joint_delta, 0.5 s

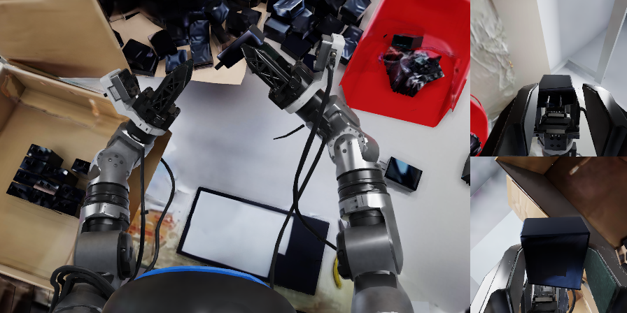R joints -59 -16 6 47 70 20 52, 416 -16 279, 51 77 39, 72 -13 -68, 42. L joints -51 16 13 53 -62 27 -67, 396 75 250, 54 -58 62, -71 9 70, 36. Camera 91 -8 753, 33 1 -94, 4 -100 0

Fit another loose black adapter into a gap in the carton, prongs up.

R486521494502508492485458 L490494494497502502499499
